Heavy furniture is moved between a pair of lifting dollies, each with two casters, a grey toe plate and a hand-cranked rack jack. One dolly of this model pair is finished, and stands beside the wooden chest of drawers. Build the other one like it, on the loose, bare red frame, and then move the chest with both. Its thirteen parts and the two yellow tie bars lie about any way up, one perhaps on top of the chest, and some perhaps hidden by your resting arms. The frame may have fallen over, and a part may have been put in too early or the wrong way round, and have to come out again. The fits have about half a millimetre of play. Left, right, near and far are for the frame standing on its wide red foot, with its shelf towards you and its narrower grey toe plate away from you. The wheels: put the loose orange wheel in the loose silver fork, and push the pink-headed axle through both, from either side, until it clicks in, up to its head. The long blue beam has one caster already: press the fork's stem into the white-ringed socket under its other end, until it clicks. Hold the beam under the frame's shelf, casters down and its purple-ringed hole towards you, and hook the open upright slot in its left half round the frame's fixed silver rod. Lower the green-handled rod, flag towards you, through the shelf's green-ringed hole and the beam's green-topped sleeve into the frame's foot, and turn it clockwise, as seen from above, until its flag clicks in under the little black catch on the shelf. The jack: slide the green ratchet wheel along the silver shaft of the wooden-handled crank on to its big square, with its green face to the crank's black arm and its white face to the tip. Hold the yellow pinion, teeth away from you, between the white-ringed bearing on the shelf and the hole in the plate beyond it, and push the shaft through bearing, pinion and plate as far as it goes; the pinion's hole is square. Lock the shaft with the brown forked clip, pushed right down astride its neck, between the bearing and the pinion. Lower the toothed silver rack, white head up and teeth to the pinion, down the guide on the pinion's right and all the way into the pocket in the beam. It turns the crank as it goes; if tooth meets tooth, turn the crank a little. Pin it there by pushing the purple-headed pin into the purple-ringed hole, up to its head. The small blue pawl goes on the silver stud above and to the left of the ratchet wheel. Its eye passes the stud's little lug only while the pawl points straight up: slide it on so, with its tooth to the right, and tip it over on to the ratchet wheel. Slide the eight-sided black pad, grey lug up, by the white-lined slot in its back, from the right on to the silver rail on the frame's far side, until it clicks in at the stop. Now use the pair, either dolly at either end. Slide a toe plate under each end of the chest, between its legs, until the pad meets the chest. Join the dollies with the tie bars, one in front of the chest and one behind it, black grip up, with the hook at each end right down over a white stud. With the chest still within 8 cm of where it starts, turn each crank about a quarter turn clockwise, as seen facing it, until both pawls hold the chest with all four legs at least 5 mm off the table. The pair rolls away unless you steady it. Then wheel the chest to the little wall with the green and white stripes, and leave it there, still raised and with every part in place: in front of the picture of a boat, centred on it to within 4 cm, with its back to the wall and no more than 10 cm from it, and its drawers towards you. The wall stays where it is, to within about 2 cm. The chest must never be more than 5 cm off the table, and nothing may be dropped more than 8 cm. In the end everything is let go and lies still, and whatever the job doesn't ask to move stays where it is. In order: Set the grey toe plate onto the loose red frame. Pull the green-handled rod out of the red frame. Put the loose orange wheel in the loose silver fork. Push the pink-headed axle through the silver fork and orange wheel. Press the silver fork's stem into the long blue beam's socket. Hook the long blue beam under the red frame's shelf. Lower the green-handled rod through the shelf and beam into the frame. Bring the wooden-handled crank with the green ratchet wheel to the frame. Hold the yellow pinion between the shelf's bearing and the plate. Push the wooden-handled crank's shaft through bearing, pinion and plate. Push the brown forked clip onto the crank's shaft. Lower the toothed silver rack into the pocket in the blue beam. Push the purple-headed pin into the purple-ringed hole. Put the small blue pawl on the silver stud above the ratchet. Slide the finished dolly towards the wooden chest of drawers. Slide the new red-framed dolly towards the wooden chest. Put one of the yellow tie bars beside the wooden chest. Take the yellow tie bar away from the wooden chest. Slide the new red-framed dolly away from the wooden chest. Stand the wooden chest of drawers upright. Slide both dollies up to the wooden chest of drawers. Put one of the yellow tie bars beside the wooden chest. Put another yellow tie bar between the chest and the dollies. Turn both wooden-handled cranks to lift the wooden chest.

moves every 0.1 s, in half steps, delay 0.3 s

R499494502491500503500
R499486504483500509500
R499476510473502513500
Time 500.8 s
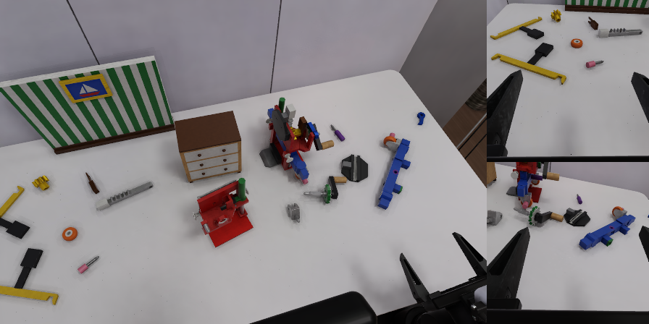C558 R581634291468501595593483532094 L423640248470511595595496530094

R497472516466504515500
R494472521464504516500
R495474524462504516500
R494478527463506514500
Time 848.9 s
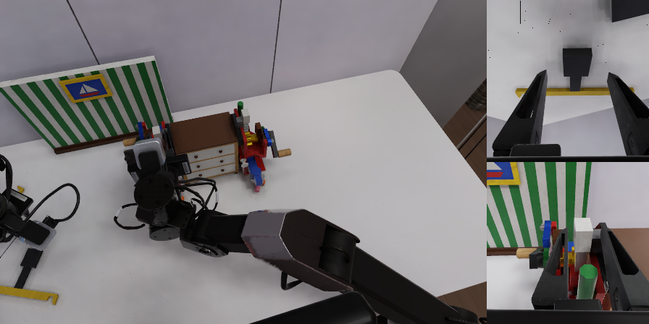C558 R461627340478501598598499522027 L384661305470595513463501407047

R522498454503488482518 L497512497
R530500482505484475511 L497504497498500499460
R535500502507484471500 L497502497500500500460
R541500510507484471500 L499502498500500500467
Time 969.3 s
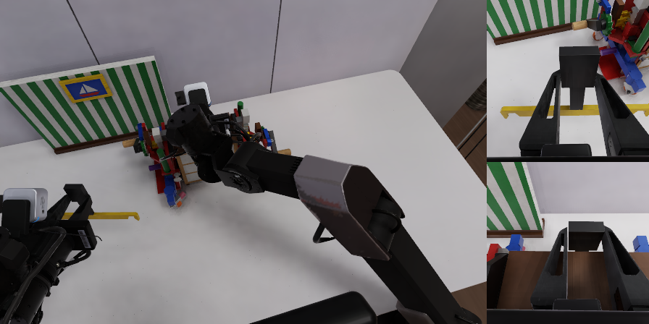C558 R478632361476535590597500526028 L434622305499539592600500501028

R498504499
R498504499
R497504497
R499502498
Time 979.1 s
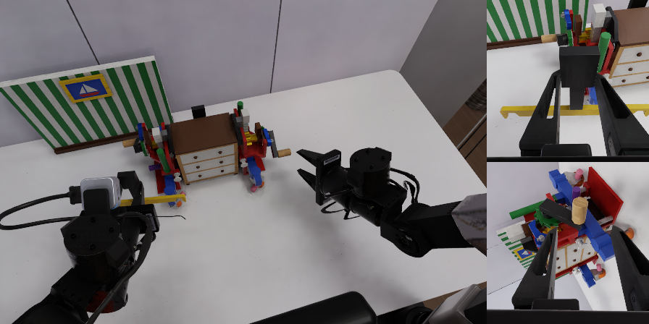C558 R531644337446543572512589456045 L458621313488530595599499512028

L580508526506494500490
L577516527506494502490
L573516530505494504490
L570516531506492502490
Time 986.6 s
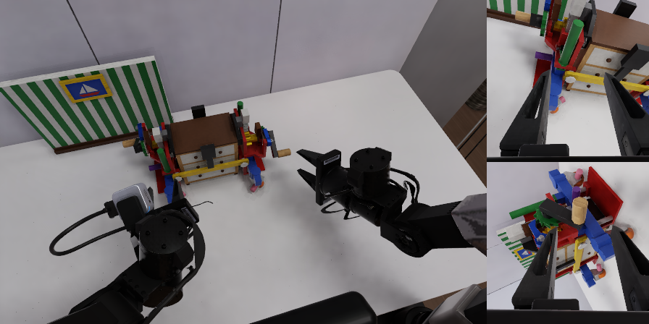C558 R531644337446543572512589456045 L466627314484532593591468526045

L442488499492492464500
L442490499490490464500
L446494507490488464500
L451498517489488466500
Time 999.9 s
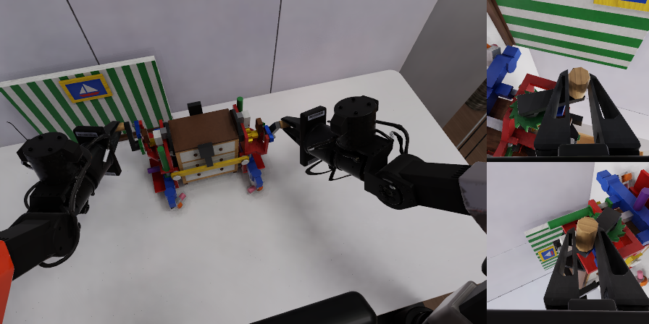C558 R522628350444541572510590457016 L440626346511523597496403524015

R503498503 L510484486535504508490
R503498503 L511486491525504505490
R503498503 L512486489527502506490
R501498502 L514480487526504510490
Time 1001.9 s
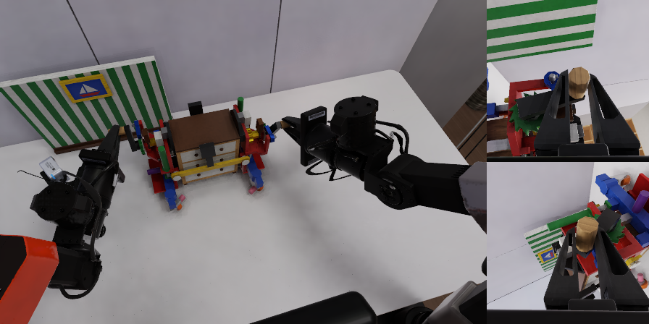C558 R522628350445541572510589456016 L442623342512489599509401488015

L501488498
L501488498
L501488498
L501488502495500496490
L503490505484500491490
L499498510472498488490
R497498497 L490514514464496489490
R497496497 L486518511467496492490
R497496497 L486524513461496491490
R497498497 L483528514455494489490
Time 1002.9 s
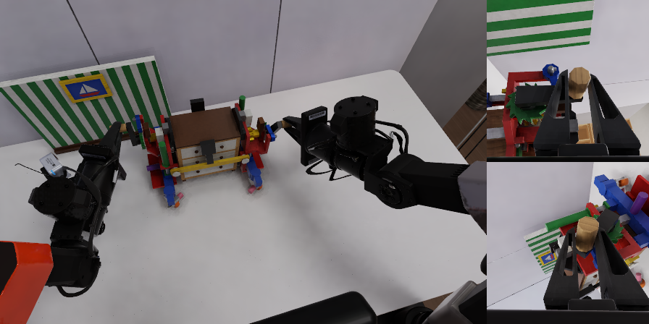C558 R523629350446542573509589456016 L443620343513494599506400493015

R497498497 L483534514450494487490
R497498497 L483538514444494485490
R497498497 L485536510448494487490
R497498497 L483536508453494488490
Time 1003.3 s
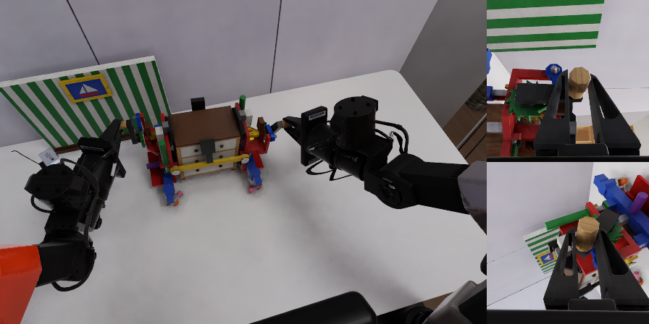C558 R523629350446542573510589456016 L443621345512502599503400502015

L484536504457494489490
L485534502461494491490
L485534500467496492490
L487534496470496495490
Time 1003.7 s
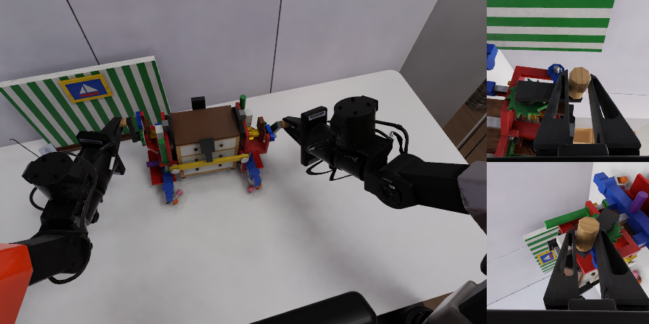C558 R523629350446542573510589456016 L442621346512509599500400509015

L487532496474496496490
L487532494478496498490
L487532494480496498490
L488532492480496498490
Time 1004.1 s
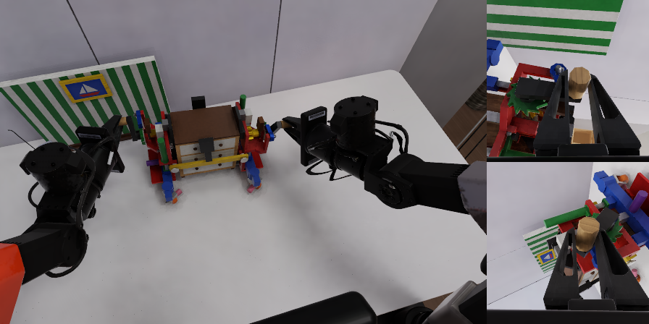C558 R522629350445542572510589456016 L442621347512515598498401515015

L488532492480496498490
L488532492482496499490
L489532495484496499490
L491530495485496500490
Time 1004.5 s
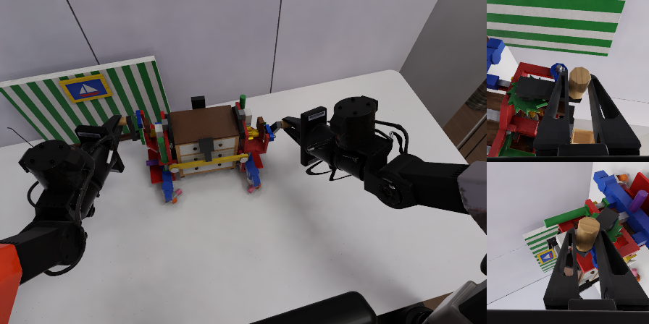C558 R522629350445542572510589456016 L442621347512516598498401517015

R503500503 L493530496487498500490
R503500503 L495526496491498502490
R505500504 L496522499493498502490
R505500504 L496522499493498502490
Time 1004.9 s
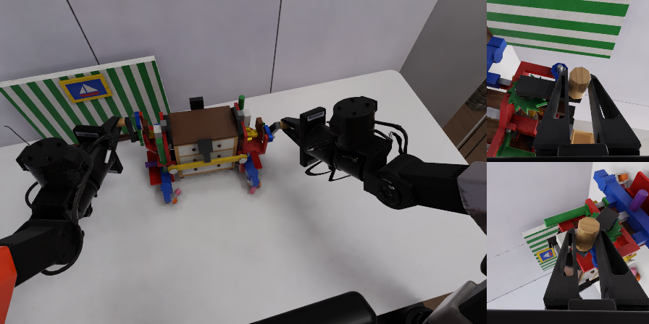C558 R522629350444542572511589456016 L441622346512520597496402520015

R505500504 L498520499494500500490
R505500504 L498518499
R505502504 L498514499
R505502504 L500514500
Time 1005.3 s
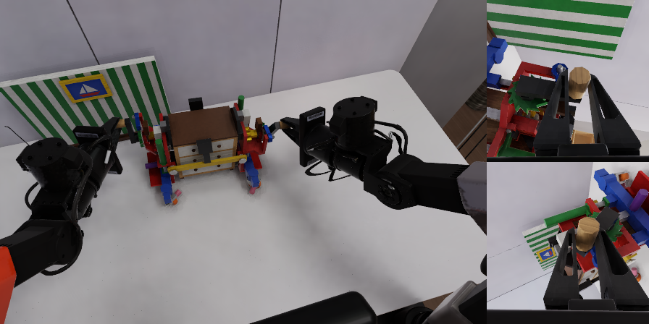C558 R521628350444541572510589456016 L441623346511521597496402521015

R505502504 L501512498
R503500503 L501510498
R503500503 L500510500
R504500501 L500508500
L500508500
L501506498
L500506500
L500504500
L502504501
L502504499
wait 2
L497502503492500500490
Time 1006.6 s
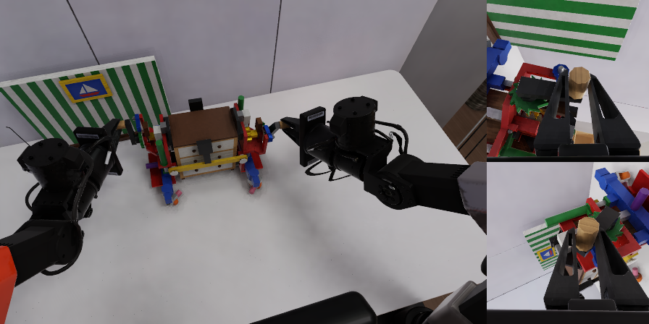C558 R522628350444541572510589457016 L441623346511521597496402522015

L496502507484500497490
L498506508481500494490
L500506508481500494490
L500504508481500494490
L499502510481500494490
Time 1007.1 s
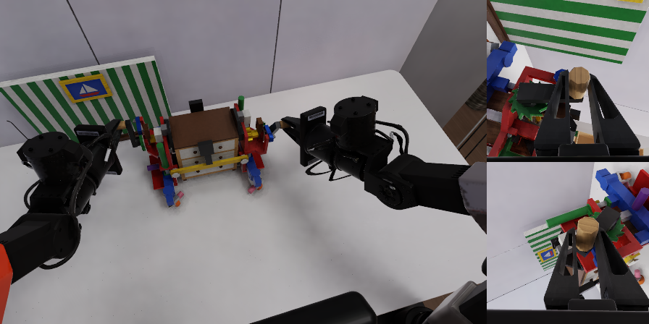C558 R522628350444541572510590457016 L441625347512530595494405531015

L499500510483500495490
L499500510483500495490
L499500510483500495490
L500502508483500495490
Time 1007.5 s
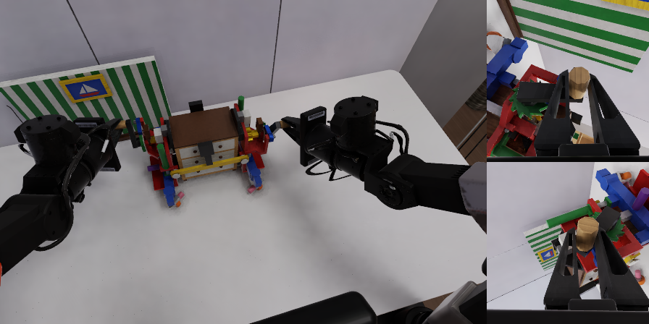C558 R522628350444541572510590457016 L440626348513542590491410543015

L499504510482500497490
L497504510482500497490
L498502508488500497490
L498500506
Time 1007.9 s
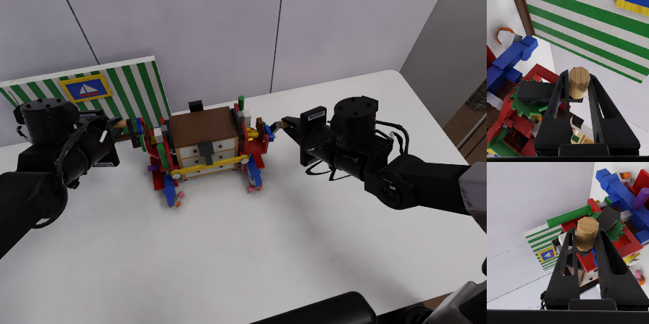C558 R522628350445541572510590457016 L440627349515553583488417555015

L499500504
hold
hold
hold
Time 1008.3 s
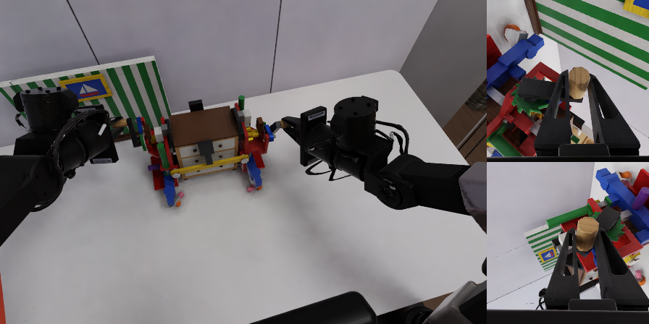C558 R522628350445541572510590457015 L440627349516557580487420559015

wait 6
R496502501 L496496499
R492502500 L492494498502500501490
R482502499 L483496495
R475502495 L475500495
R465504492 L465498492
R457504489 L458496488
R446506486 L446498484
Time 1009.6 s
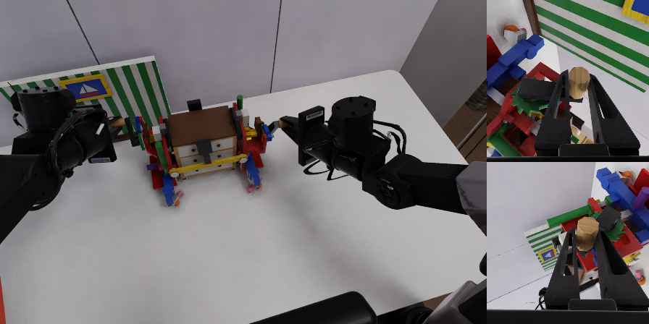C558 R520628350445541573510590457015 L438627350516557581486420559015

R438506484 L441498480
R436506483496498499490 L437498479
R436508483 L438498477
R436508483 L437496479
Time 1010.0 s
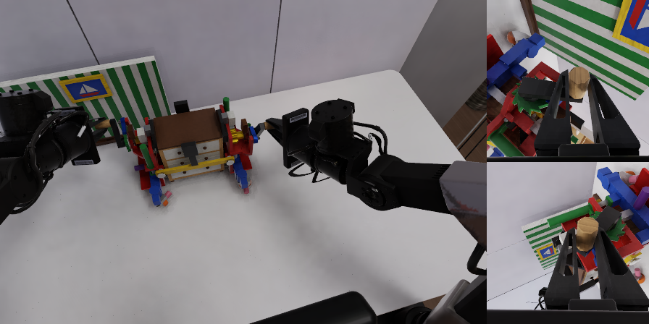C558 R511628348445540573510590458015 L429627348516557581486420559015

R436506483 L439494480
R438506484 L439498482
R437506486 L439504482
R437506488 L438504484
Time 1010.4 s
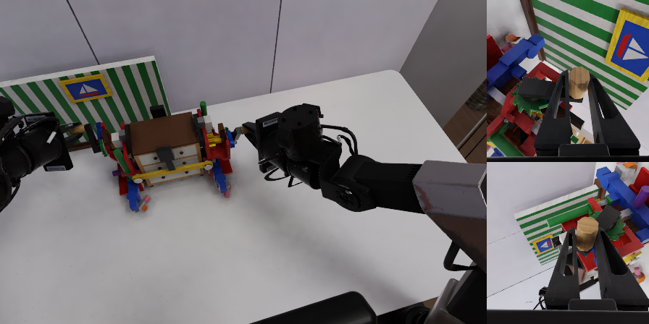C558 R499628345444541572511590457015 L418627344516557581486420559015

R436506490 L437504486
R436506491 L439502488
R438506492 L440502491498498501490
R459506496 L460502494
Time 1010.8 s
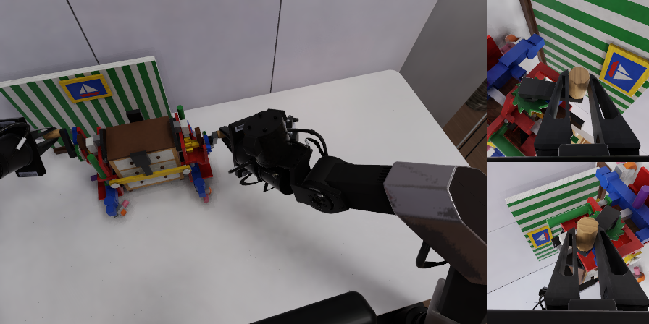C558 R488628342444542571511589456015 L406627342516556581486420558015

R465508498500500500490 L466502496
R466504501 L470504497
R463506499 L466502496
R471506498 L472502496
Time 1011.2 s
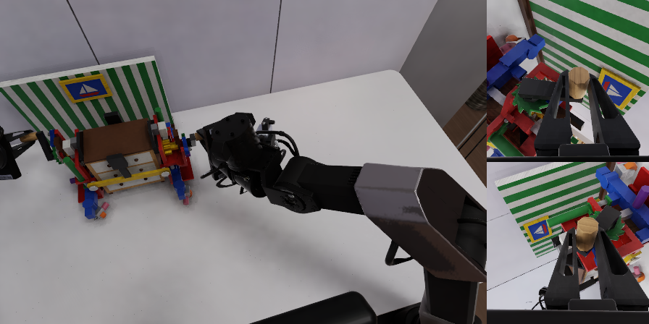C558 R479628341443542571511589457015 L397628340515557581486420559015

R477506500 L480502498
R482504499 L484502499
R482506499 L484502499
R482506499 L484502499
